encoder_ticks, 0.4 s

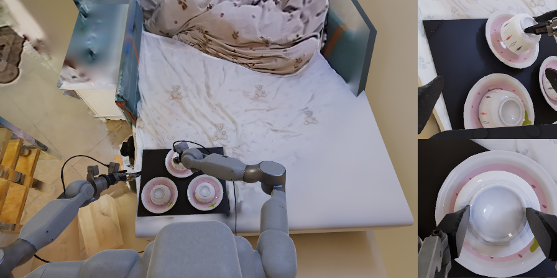R joints -1 75 -61 78 105 -35 45, 538 106 121, 36 23 -90, 50 -87 -2, 59. L joints 39 -1 28 -103 -97 21 15, 428 327 221, 46 -50 -73, -24 -87 43, 100. Camera 60 -20 1367, 43 -3 -90, -4 -100 1
2037,2902,1349,2938,3246,1651,2560,59,2486,2036,2362,874,948,2283,2216,100

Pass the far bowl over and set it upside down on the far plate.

2070,2909,1304,2933,3276,1675,2559,18,2486,2040,2362,877,943,2282,2213,100
